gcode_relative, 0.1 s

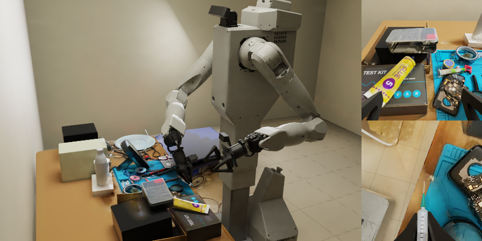R 414 297 39, -21 55 -81, 94 33 -1, 11. L 386 463 198, 95 -1 -33, 0 -100 1, 89. Camera 966 1697 884, -32 -88 -34, -94 34 0

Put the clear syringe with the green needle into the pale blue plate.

T1 G91 G1 X3.3 Y-12.8 Z10.0 A0.3 B0.0 C-1.1 S0.0
